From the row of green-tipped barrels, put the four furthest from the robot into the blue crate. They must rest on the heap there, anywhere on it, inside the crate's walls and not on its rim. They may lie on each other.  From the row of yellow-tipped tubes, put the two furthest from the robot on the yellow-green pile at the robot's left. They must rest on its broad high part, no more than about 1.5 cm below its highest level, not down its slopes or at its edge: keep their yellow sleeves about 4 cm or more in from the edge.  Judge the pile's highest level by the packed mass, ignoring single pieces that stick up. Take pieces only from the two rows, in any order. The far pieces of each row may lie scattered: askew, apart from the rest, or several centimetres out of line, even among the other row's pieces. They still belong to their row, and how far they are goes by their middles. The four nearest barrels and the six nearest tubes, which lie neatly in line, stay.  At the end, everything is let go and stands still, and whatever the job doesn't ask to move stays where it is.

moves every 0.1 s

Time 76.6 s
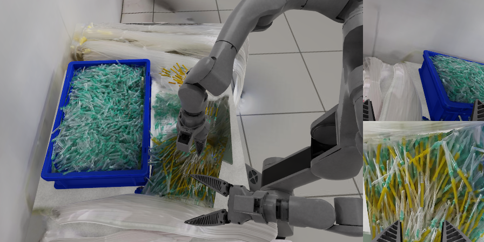C556 R507727373500600500407500536049e554631428 L503704322409534524514470594119e667668296

hold
hold
hold
hold
hold
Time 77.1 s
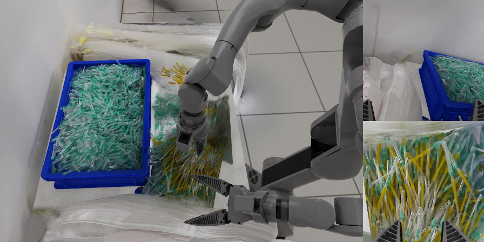C556 R507727373500600500407500536049e554631428 L503704322409534524514470594119e667668296

done
